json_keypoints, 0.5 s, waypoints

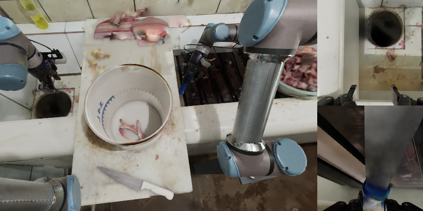R 458 -264 -49, -65 53 -54, -57 -81 -11, 31. L 466 351 87, 0 0 -100, 100 -9 0, 61. Camera 30 12 758, 36 -12 -92, -19 -98 5
{"right": {"points": [536.5, -328.2, 15.7, 472.8, -243.7, -46.2, 443.7, -284.9, -51.7]}, "left": {"points": [466.6, 350.3, 206.9, 506.2, 346.9, 86.7, 426.0, 354.4, 87.1]}}

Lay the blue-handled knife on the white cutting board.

{"right": {"points": [527.3, -333.7, 92.6, 469.5, -246.1, 29.2, 438.0, -285.1, 24.0]}, "left": {"points": [466.5, 350.3, 206.7, 506.0, 346.9, 86.5, 426.1, 354.5, 86.8]}}
